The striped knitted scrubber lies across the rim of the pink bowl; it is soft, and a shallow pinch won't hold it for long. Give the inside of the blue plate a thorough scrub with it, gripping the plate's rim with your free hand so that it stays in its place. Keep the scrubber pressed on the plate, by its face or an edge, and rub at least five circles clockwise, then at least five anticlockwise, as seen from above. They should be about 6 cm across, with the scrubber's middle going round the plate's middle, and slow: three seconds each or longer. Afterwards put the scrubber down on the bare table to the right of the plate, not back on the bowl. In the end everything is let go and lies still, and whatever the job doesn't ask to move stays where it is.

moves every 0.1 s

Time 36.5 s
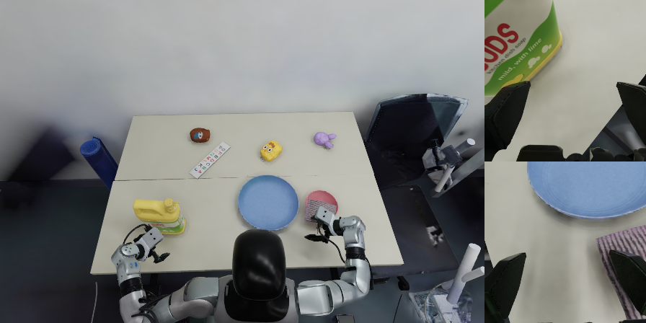C557 R565761340432570522544514589082e585722285 L430759323543580543565506424082e434718262

R500495500 L508500500500499499494
R500489500 L517499499500497498494
R501484500503500498495 L528498499500496497488
R503483500506501496495e511485489 L534495500500495496491
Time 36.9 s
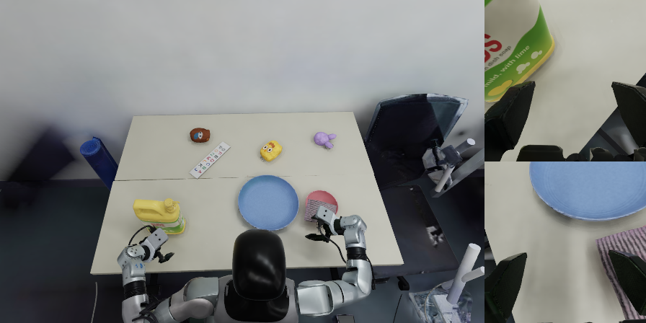C557 R565759340432570522544514589080e586722284 L434760322542580544567505426072e434718259

R505490499510502494488e512486483 L540495500500494495483
R504496498512502492490 L543495499500493495487
R500499498511501494494 L535496499500494495493
R503497502514502492489 L535496500499495495488
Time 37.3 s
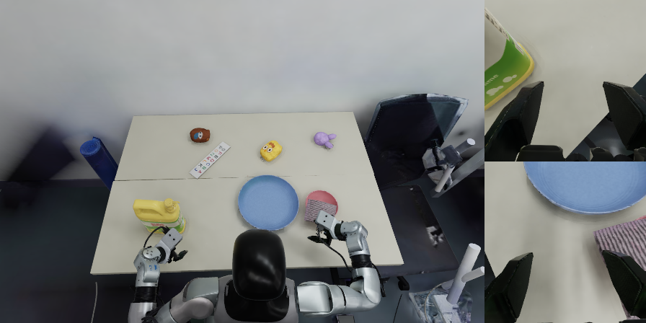C557 R567758338440574532547500588066e589718277 L448758322543577547573501432053e437720256

R506498502516503491489 L537498500499494495488
R506499501514502491494 L535499499499495495494
R507497502516502490489 L536500503498494495492
R508499502517502489489 L537500509498493494492
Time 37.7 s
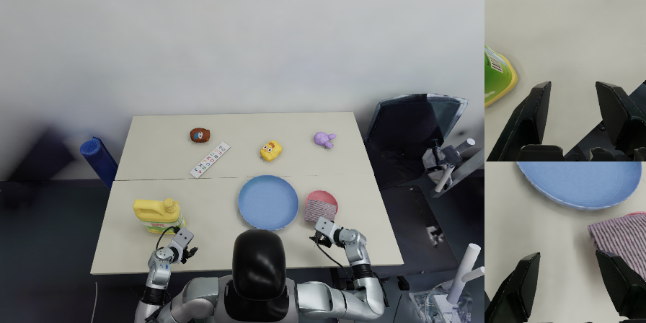C557 R569760337450574545549482585051e589718270 L460757324542575551579498438040e439725257

R507499501513502491493 L530502506497495495495
R506498503514502491491 L527505508496495495495
R507499502516502489492 L527505517496494494500e507519532
R505500501513502491495 L524504514497496494500e505514527
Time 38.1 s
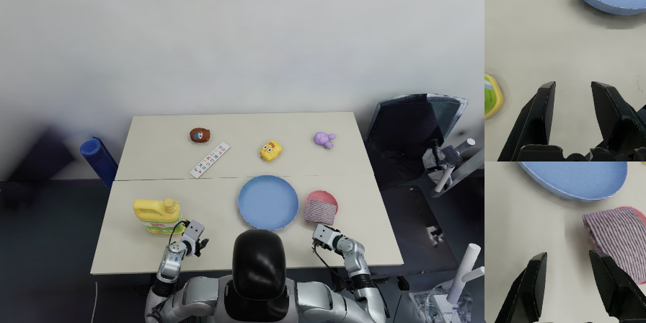C557 R572761336460572557549464580040e589719264 L469756330543572555583493445033e442732267

R505497503513501491500 L520507515495496494500
R505497504514502491500 L519507523496494495500
R505499502512502491500 L519505525497494495500
R504498504513502491500 L517508523495495495500e513509530
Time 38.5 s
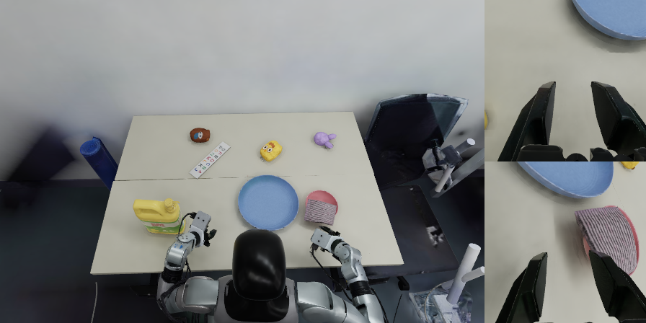C557 R574761337469567567546449572040e587720260 L475757339542571556587487452033e447737278

R505498504514502490500 L516508527496494495500e513505529
R504500502512502491500 L518505527497495494500
R503500501512502490500 L520505528498495494500
R503500502513502490500 L519504531498495495500
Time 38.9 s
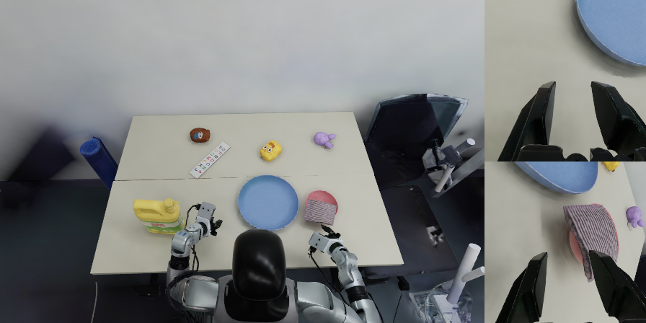C557 R576761338479559578542434562040e586721257 L480759349542570558589480459033e452739287

R503501501511502491500 L517503529498495496500
R503501501512501491500 L516503531499494496500
R503501501512502490500 L518503534499494496500e512495523
R502502500511502491500 L517502532500495496500e508493520
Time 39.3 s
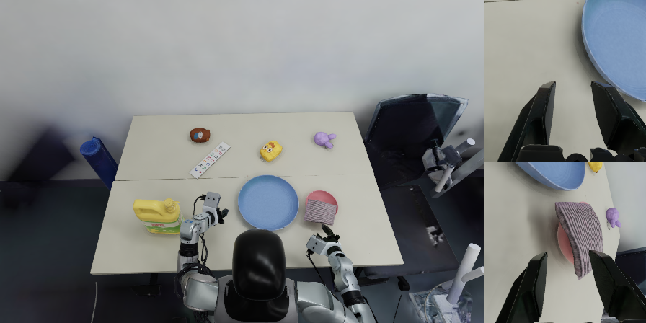C557 R577760339487549586535421550040e583723254 L484760360540569560591475468033e459738296

R504503500511503490500 L520501532500495495500
R505503499512503490500 L522500534500494494500
R505504499510502491500 L521499532501495495500
R504504499510502491500 L515500529500495497500
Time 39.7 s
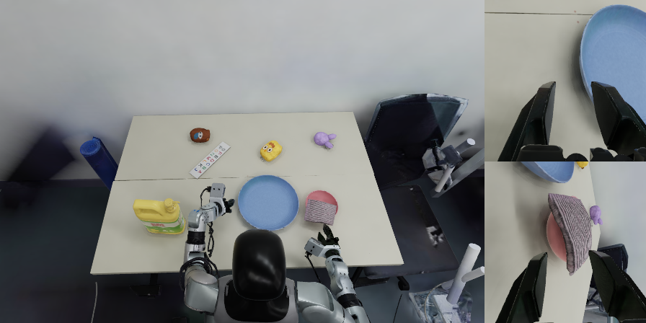C557 R579761340496538592527412538040e581726253 L490762370539568562592468476033e464736302

R502503499509502491500 L514499525501496497500
R501502499509502492500 L514497524501497497500
R501502499507501493500 L512497518502498498500
R501502499506501495500 L512495516
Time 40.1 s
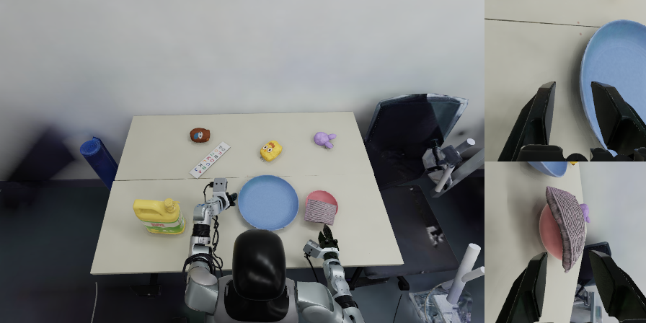C557 R580761340501529596520406528040e579728253 L493763376538568563592465482033e467734307

R500502499504500496500 L512494514502500499500
R500502499503500497500 L511492514
R500502499503500497500 L512493512502500499500
R499501499503500497500 L510493511503500499500
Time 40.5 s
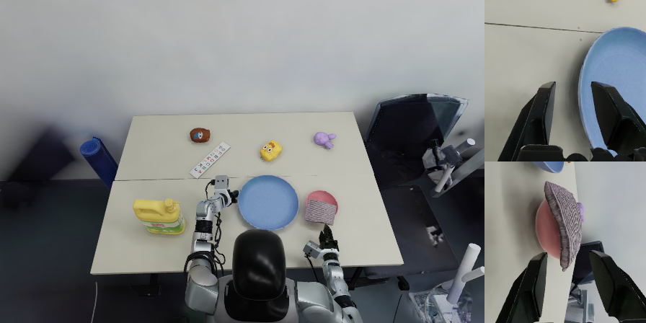C557 R580761340503524597516404524040e578729253 L494764379537568563592464485033e469732309

R498502498503500498500 L511492511503500499500
R499501499503500498500 L510491512503500499500
R499502499 L510490510503501499500
R498502498 L508490508503502500500
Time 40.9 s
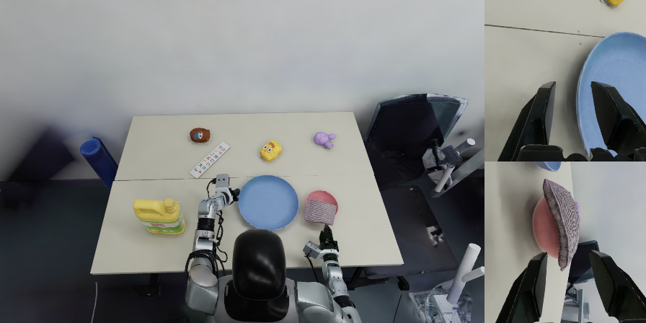C557 R581761340504521598514403521040e578730253 L495764381537568564592463487033e470731310

R498502498 L508490506504502500500
R498501498 L508489505504502500500
R498502498 L508489505504502500500
R498501498 L508490504503503501500
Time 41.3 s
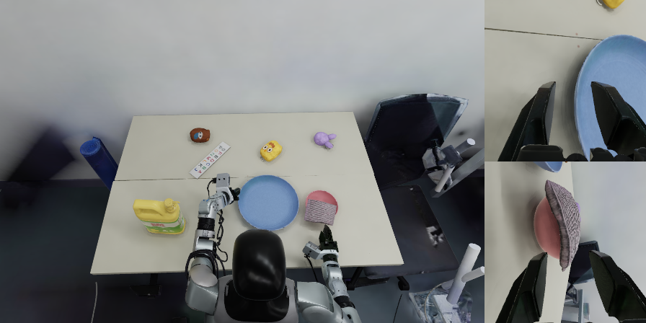C557 R580761340504521598514403521040e578730253 L496763382537567565592462486033e470731310

L506492503502502501500
L504495502
L502498501
L502499501
